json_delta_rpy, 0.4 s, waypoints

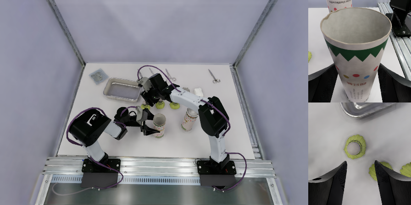R 370 60 100, 35 58 -74, 85 -52 0, 48. L 193 5 126, -4 -100 0, -100 4 -1, 64. Camera -171 16 963, 52 1 -86, 1 -100 -1

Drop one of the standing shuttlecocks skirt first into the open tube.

{"right": {"position": {"x": -9.3, "y": 6.5, "z": -3.1}, "rotation": {"roll": 0.7, "pitch": 0.0, "yaw": 2.1}, "grip": 0.56}, "left": {"position": {"x": -0.2, "y": 1.0, "z": -2.9}, "rotation": {"roll": 0.5, "pitch": 1.4, "yaw": 0.0}, "grip": 0.60}}
